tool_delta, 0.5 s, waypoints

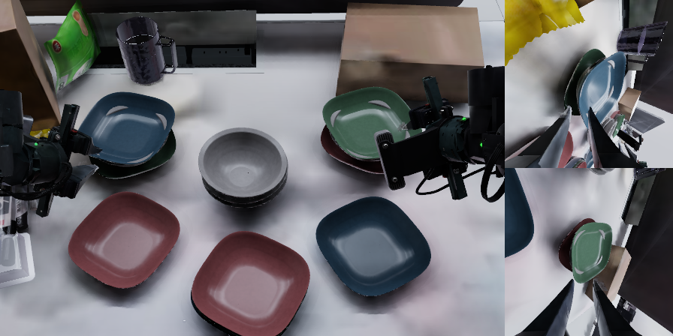R 225 594 499, -29 71 64, -29 -71 64, 30. L -258 643 502, 37 71 60, 35 -71 61, 28. Camera 708, -1 80 60, 100 2 0

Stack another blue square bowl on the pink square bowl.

R500500500500500500501 L502503504498502500472
